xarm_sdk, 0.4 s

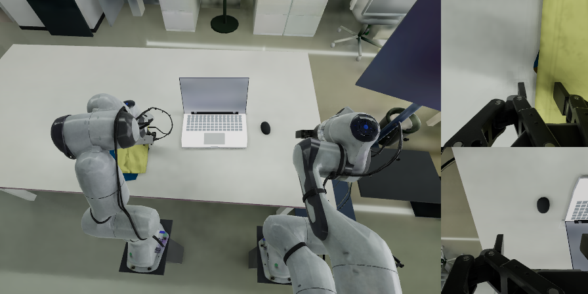R 352 -364 404, 48 -2 -88, -1 100 -3, 88. L 492 424 23, 0 1 -100, -18 98 1, 38. Camera -126 -42 1129, 49 3 -87, 7 -100 0
right.set_servo_cartesian([352.2, -364.3, 403.8, -178.1, 28.8, -178.7])
right.set_gripper_position(850)
left.set_servo_cartesian([492.2, 423.7, 23.2, 179.2, 0.2, -169.6])
left.set_gripper_position(362)

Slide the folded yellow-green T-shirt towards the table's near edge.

left.set_servo_cartesian([495.4, 423.7, 12.7, 179.7, 0.0, -168.6])
left.set_gripper_position(367)
